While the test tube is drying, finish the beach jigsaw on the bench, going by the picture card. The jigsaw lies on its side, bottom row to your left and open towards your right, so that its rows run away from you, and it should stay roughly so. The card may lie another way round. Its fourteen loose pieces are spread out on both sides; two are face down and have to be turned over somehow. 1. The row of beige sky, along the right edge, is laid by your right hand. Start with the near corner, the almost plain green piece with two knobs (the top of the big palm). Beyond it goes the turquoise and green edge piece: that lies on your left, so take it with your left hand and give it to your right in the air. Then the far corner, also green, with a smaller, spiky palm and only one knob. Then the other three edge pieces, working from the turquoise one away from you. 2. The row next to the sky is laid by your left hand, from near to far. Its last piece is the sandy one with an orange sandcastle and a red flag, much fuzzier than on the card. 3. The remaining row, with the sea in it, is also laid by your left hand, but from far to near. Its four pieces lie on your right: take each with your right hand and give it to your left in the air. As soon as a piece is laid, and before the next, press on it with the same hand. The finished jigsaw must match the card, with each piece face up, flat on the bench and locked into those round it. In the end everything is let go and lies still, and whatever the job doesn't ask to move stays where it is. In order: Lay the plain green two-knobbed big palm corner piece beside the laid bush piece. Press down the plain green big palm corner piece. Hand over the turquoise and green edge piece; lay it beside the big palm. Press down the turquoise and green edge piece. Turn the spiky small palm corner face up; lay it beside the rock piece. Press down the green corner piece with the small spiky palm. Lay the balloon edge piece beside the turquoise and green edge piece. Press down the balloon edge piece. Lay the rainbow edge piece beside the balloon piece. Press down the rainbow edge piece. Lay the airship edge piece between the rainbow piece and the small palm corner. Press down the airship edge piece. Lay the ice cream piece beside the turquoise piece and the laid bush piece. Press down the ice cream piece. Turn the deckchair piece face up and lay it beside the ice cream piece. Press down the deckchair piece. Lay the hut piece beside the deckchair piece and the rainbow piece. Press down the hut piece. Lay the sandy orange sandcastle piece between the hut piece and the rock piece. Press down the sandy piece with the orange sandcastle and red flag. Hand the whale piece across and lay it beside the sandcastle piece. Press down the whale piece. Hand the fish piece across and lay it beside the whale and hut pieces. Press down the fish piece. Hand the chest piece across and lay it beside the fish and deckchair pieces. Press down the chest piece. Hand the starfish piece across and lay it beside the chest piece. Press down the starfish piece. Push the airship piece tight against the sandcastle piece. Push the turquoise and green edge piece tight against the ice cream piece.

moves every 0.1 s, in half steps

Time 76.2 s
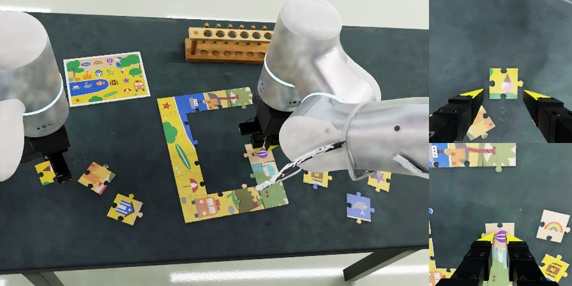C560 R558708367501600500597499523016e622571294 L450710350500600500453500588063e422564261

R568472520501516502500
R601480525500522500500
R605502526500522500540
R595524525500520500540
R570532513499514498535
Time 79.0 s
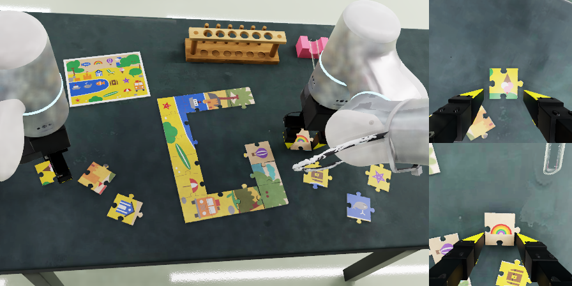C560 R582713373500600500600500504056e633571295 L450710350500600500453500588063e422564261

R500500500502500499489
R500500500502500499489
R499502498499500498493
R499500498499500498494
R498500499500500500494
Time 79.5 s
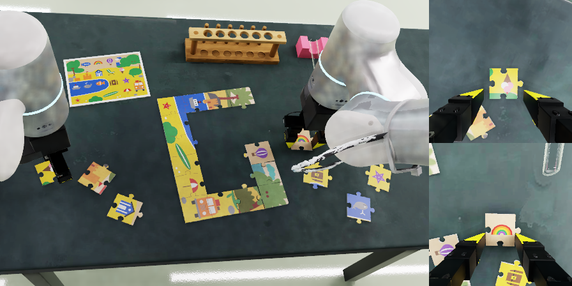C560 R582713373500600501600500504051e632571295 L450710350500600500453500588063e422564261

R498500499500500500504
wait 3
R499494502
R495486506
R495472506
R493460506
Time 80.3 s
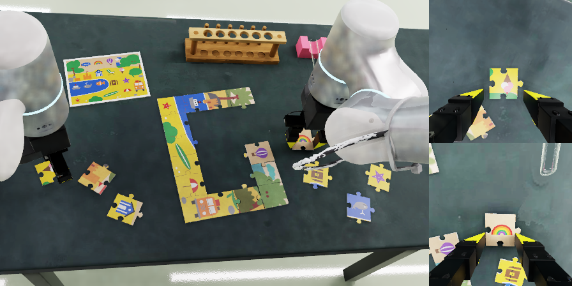C560 R583711373502600499600498504051e632570295 L450710350500600500453500588063e422564261

R488462508503514503500
R481470507503530503500
R471470506501556502500
R461464509502578499500
R454470513504588499500
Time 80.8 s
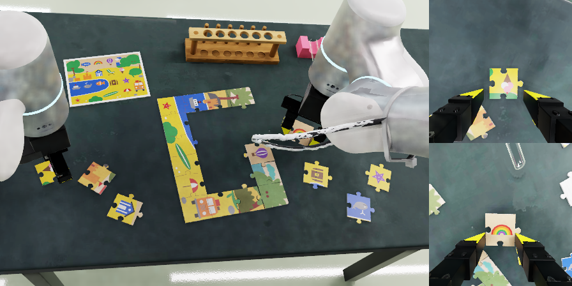C560 R577704374500600499589500454051e626567291 L450710350500600500453500588063e422564261

R451482512504590499500
R455506509502590499500
R455522509501588498500
R467528507501568496500
R473526508503548497500
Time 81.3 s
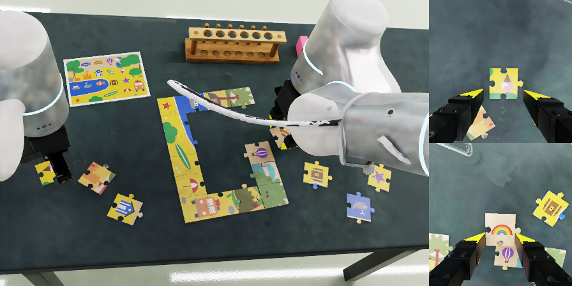C560 R567707375500600499531499405051e609568286 L450710350500600500453500588063e422564261

R485514506504524499500
R494504502
R497498503
R499496502
R499496502
R499496502
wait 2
R490500503
R480502504
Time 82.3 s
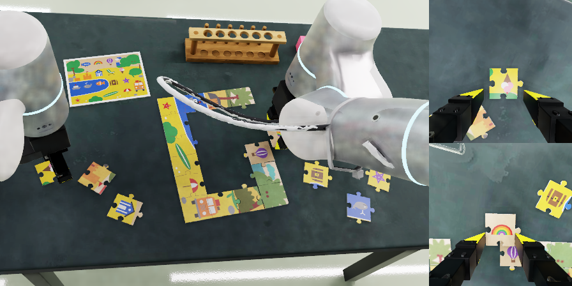C560 R565708376500600501525501403051e604570286 L450710350500600500453500588063e422564261

R459504508498498501500
R442508508
R435510512
R437514512
R454516507
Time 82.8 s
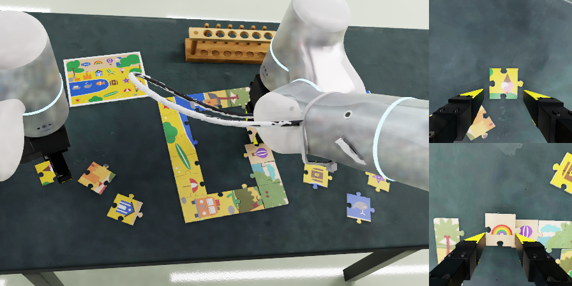C560 R552709378500600500526500403051e599574288 L450710350500600500453500588063e422564261

R472518504
R490516501
R498512499
R499508498
R499504498
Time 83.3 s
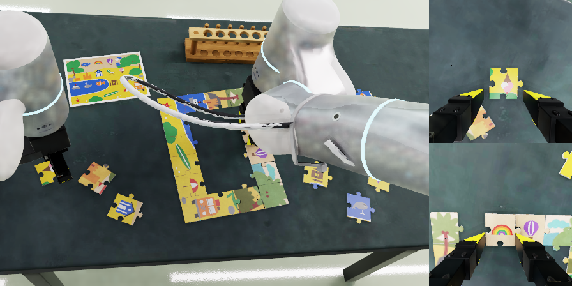C560 R549712379500600500526500403051e597576289 L450710350500600500453500588063e422564261

hold
hold
hold
R499502498500498500500
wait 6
R501500498
hold
hold
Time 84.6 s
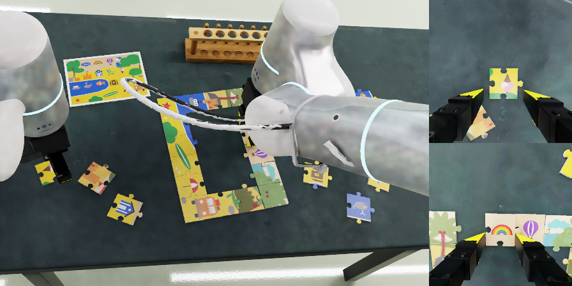C560 R549712378500600500527500404051e597576289 L450710350500600500453500588063e422564261

hold
hold
R501498502500500500514
hold
R500500500500500500496
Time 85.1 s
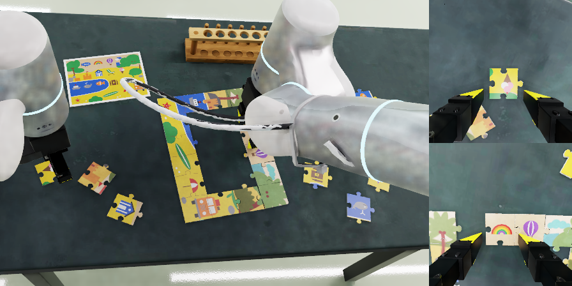C560 R549712378500600500527500404060e597576289 L450710350500600500453500588064e422564261

R500500500500500500488
R500500500500500500493
hold
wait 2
R500494500500500500506
R500490500500500500506
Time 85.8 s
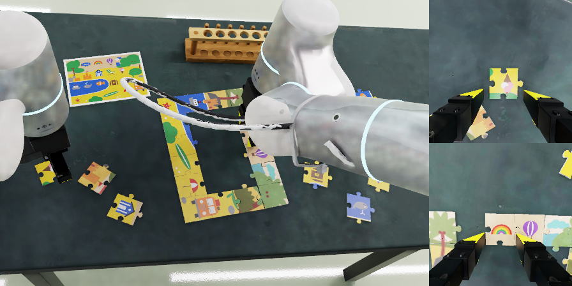C560 R550712378500600499527499404055e598576289 L450710350500600500453500588064e422564261

R501492502
R498494501
R500498500
hold
R505498503500500500460
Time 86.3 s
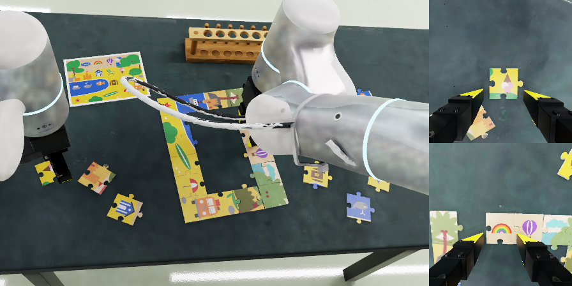C560 R549711378500600499527499404050e598576289 L450710350500600500453500588064e422564261

R510498505500500500460
R517500508499500498472
R524502510499500498491
R519506507
R513510502
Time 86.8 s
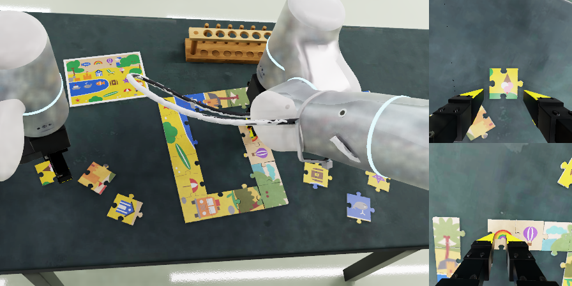C560 R552711380501600500527499404016e599576289 L450710350500600500453500588064e422564261

R508512498
R505512496
R503512497
R503512497
R505510496
